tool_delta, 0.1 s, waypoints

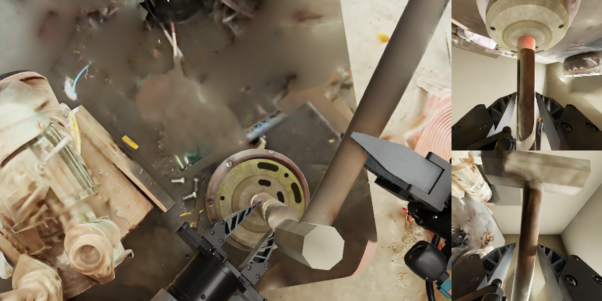R 126 455 6, -85 -2 52, 2 -100 -1, 33. L 68 667 -86, 68 29 68, -71 0 71, 33. Camera 866, 2 100 -1, 100 -2 0

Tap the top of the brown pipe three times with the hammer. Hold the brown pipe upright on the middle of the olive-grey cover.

R494498496501500500467 L491504494500501500467
